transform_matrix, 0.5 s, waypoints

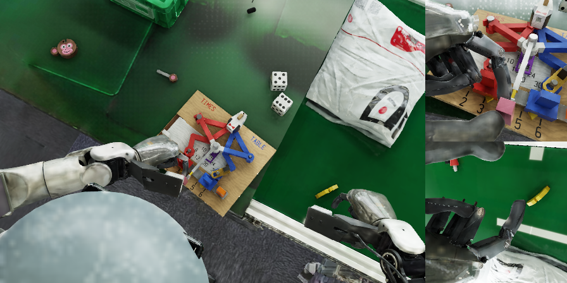R 366 -287 143, -27 17 -95, 90 40 -18, 43, tips 94 93 104, 39 152 136, 15 103 70, -4 109 76, -20 104 68. L 293 73 87, -16 -62 -77, -98 21 3, 11, tips 91 -112 95, 40 -131 129, 15 -102 70, -3 -112 70, -17 -107 70. Camera 141 -94 1157, 24 13 -96, 47 -88 0
right matrix: -0.353 0.897 -0.267 0.366 0.899 0.404 0.171 -0.287 0.261 -0.179 -0.949 0.143; gripper: 0.043; thumb: 0.094 0.093 0.104; index: 0.039 0.152 0.136; middle: 0.015 0.103 0.070; ring: -0.004 0.109 0.076; little: -0.020 0.104 0.068
left matrix: -0.140 -0.978 -0.157 0.293 -0.757 0.208 -0.619 0.073 0.638 0.032 -0.769 0.087; gripper: 0.011; thumb: 0.091 -0.112 0.095; index: 0.040 -0.131 0.129; middle: 0.015 -0.102 0.070; ring: -0.003 -0.112 0.070; little: -0.017 -0.107 0.070

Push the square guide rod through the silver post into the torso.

right matrix: -0.352 0.897 -0.267 0.366 0.899 0.404 0.171 -0.287 0.261 -0.180 -0.948 0.143; gripper: 0.041; thumb: 0.094 0.094 0.104
left matrix: -0.140 -0.978 -0.155 0.298 -0.758 0.207 -0.619 0.072 0.637 0.031 -0.770 0.087; gripper: 0.000
